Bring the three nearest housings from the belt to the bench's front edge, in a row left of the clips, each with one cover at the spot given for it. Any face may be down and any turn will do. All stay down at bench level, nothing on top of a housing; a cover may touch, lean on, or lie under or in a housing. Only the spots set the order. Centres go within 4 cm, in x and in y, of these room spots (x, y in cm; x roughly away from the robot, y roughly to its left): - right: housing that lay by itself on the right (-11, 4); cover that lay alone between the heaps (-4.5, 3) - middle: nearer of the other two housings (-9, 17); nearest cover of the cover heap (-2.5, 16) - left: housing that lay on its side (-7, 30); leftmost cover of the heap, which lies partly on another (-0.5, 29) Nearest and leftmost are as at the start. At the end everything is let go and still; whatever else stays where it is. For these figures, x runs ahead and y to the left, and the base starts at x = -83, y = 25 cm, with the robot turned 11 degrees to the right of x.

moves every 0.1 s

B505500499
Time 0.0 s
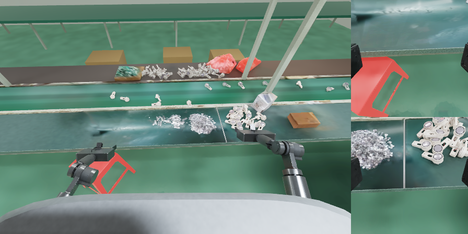C549 R605696391501564577600500499094e609660253 L390714373499568574600500500094e386662235 E500548

L502502499 B510500499
L502502499 B515501499
B518501500
B519501500
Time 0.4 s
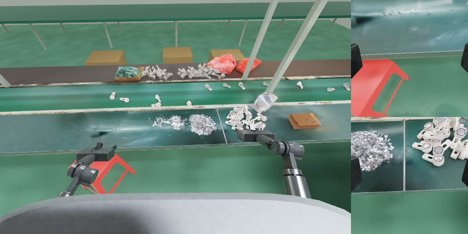C549 R605696391501564577600500499094e609660253 L390714373499568574600500500094e385662235 E500548

B519501499
B519502499
B518502499
B518502499
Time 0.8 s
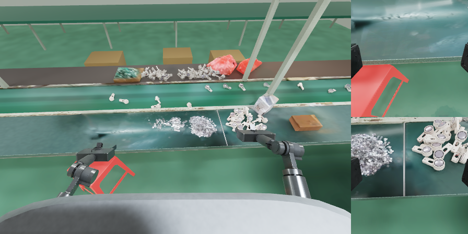C549 R605696391501564577600500499094e609660253 L391714373499568574600500501094e386662235 E500548

B518502499
B519502499
B519502499
B519502499
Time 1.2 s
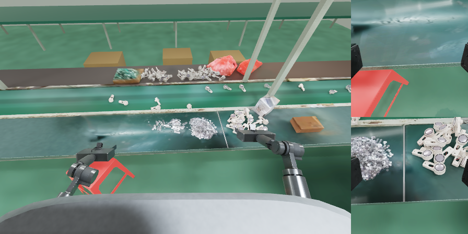C549 R605696391501564577600500499094e609660253 L391714373499568574600500501094e386662235 E500548

B519502499
B519502499
B519502499
B519502499
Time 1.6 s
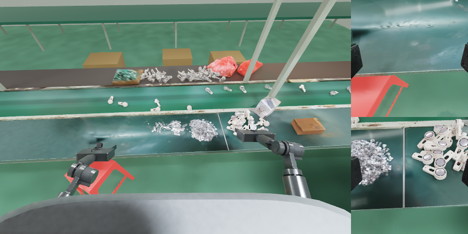C549 R605696391501564577600500499094e609660253 L391714373499568574600500501094e386662235 E500548

B519502499
B519502499
B519502499
B519502499
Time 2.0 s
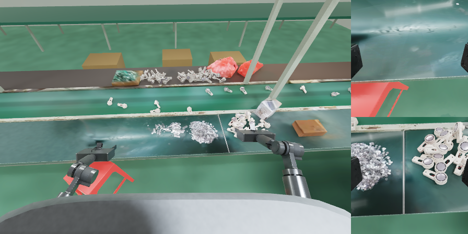C549 R605696391501564577600500499094e609660253 L391714373499568574600500501094e386662235 E500548

B519503499
B518503499
B518503499
B518502499
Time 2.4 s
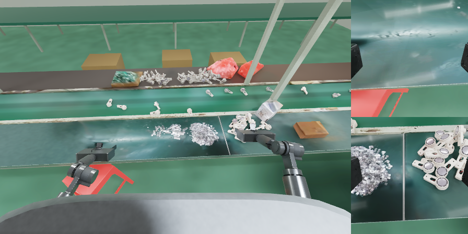C549 R605696391501564577600500499094e609660253 L391714373499568574600500501094e386662235 E500548

B519502499
B519502499
B519502499
B519502499
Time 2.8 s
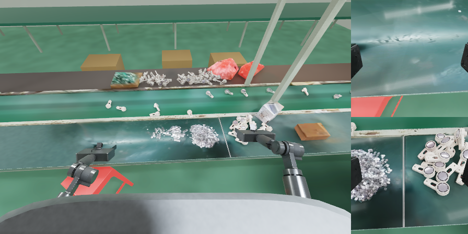C549 R605696391501564577600500499094e609660253 L391714373499568574600500501094e386662235 E500548

B519502499
B519502499
B519502499
B519502499
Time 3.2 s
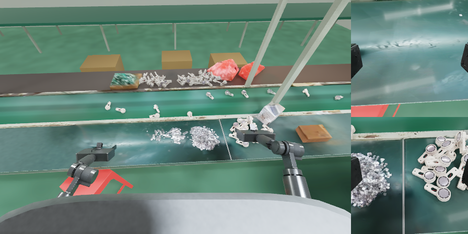C549 R605696391501564577600500499094e609660253 L391714373499568574600500501094e386662235 E500548

B519502499
B519502499
B518502499
B518502499
